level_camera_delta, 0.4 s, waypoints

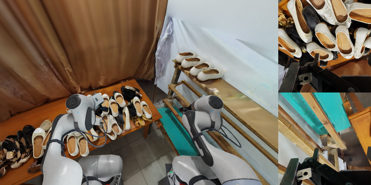R 387 721 481, 4 90 44, -100 3 3, 88. L -269 704 473, 3 88 47, -99 -2 10, 88. Camera 1092, 2 73 68, 100 -3 0

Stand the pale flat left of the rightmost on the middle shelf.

R357590587500509480500 L348464423513545492500
